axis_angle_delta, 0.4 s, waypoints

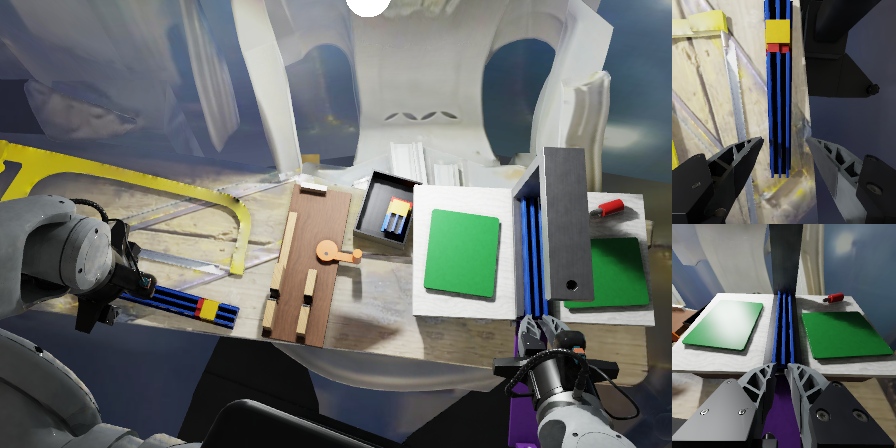R 307 -184 92, 73 24 -64, 31 -95 0, 15. L 157 375 41, 0 0 -100, -100 -9 0, 52. Camera 88 22 992, 27 10 -96, 35 -94 0

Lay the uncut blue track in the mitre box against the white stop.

right position: 0.0 0.0 0.0; gripper: 1.4
left position: 0.1 -0.1 -1.9; rotation: -0.43 0.44 -0.78 0.2; gripper: 1.2
